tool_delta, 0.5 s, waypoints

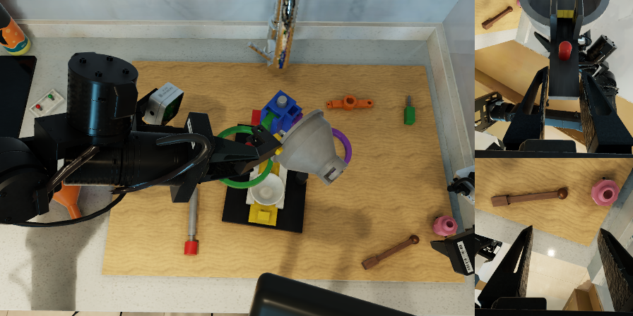R 324 563 82, -8 97 24, 95 0 31, 52. L 11 414 150, 91 40 11, 34 -88 32, 23. Camera 706, 0 93 36, 100 0 0

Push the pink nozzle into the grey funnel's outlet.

R510551537507476434507 L508509478491499461485
